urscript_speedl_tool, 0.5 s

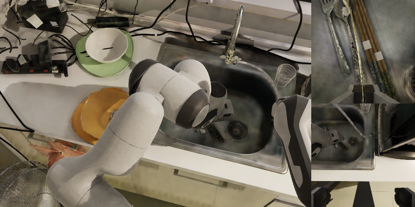R 403 877 385, 0 100 7, 97 2 -26, 78. L 211 1342 599, 0 100 -1, 99 0 14, 3. Camera 1415, 0 89 46, 100 0 0

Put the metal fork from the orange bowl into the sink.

speedl(in_tool([0.000, 0.000, 0.000, 0.00, 0.00, 0.00]), a=5) # right
rq_move(0) # right
speedl(in_tool([0.000, 0.000, 0.006, 0.01, 0.01, 0.00]), a=5) # left
rq_move(142) # left
